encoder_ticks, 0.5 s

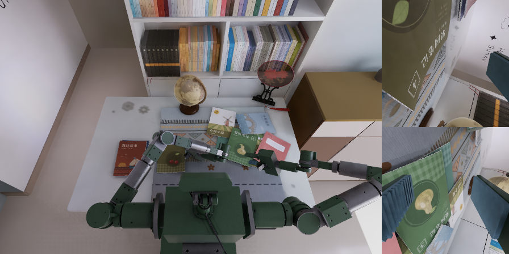R joints 39 28 -58 -132 49 6 -48, 335 -276 106, 46 71 -53, 29 45 85, 57. L joints -11 121 36 -68 98 -117 -72, 444 112 56, 49 80 -34, -2 41 91, 83. Camera -191 36 1191, 56 1 -83, 0 -100 -1
2497,2362,1383,543,2601,2113,1498,57,1918,3422,2461,1270,3162,717,1234,83

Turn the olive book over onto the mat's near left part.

2627,2418,1284,548,2645,2060,1525,55,1908,3422,2417,1286,3162,744,1211,86
